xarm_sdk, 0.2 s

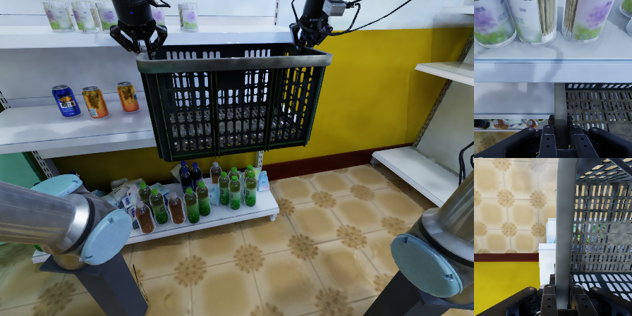R 435 -128 966, 31 12 -94, -32 95 1, 17. L 281 319 972, 48 18 -86, 33 -95 -2, 17. Camera -347 15 1086, 82 7 -57, 9 -100 0
right.set_servo_cartesian([434.8, -127.8, 965.8, 179.3, 19.4, -161.4])
right.set_gripper_position(165)
left.set_servo_cartesian([281.2, 318.9, 972.4, -178.7, -30.9, 18.4])
left.set_gripper_position(165)

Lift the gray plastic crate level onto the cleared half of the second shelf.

right.set_servo_cartesian([446.0, -123.7, 966.8, 179.1, 19.8, -161.3])
right.set_gripper_position(0)
left.set_servo_cartesian([293.4, 323.4, 972.4, -178.8, -31.1, 18.5])
left.set_gripper_position(0)
